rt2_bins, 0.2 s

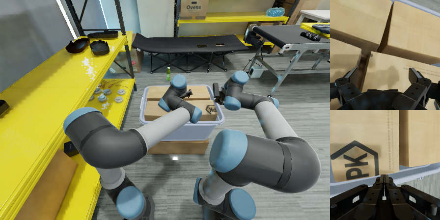R 589 -262 604, 42 7 -91, 91 -2 42, 1. L 595 -18 614, 51 -15 -85, 19 -94 28, 85. Camera -120 77 1240, 69 3 -72, 2 -100 -2

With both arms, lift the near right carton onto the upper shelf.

0 126 144 117 136 128 131 255 128 128 128 128 128 128 0
